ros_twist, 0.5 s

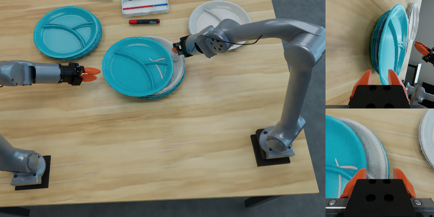R 368 -135 114, 52 25 -81, 28 -95 -11, 42. L 288 174 118, 23 -78 -58, 15 -56 81, 28. Camera -260 -26 999, 41 -2 -91, -10 -99 -2

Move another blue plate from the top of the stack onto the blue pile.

right_twist: {linear: {x: 0.006, y: -0.019, z: 0.001}, angular: {x: 0.00, y: 0.00, z: 0.00}}
right_gripper: {position: 0.042}
left_twist: {linear: {x: 0.004, y: -0.009, z: -0.006}, angular: {x: 0.00, y: 0.00, z: 0.01}}
left_gripper: {position: 0.029}
